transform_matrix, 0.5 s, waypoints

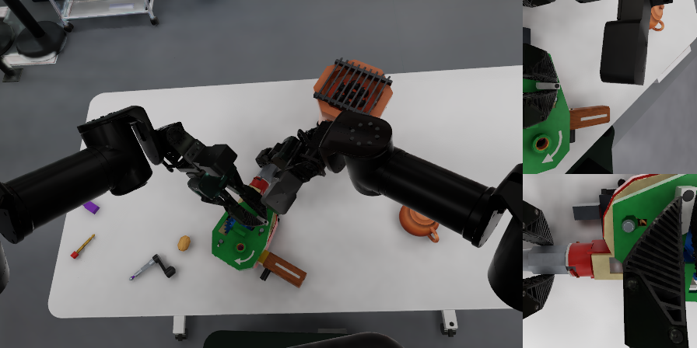R 548 61 28, 25 44 -86, 44 74 50, 33. L 407 73 92, -36 -61 -71, -86 51 1, 8. Camera 155 -3 854, 42 9 -90, 3 -100 -9
right matrix: -0.862 0.440 0.250 0.548 0.506 0.743 0.438 0.061 0.007 0.505 -0.863 0.028; gripper: 0.033
left matrix: -0.355 -0.862 -0.362 0.407 -0.612 0.507 -0.607 0.073 0.707 0.006 -0.707 0.092; gripper: 0.008

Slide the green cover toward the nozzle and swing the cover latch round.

right matrix: -0.863 0.439 0.250 0.548 0.505 0.742 0.440 0.062 0.008 0.507 -0.862 0.028; gripper: 0.000
left matrix: -0.355 -0.862 -0.362 0.414 -0.611 0.507 -0.608 0.070 0.707 0.005 -0.707 0.092; gripper: 0.000
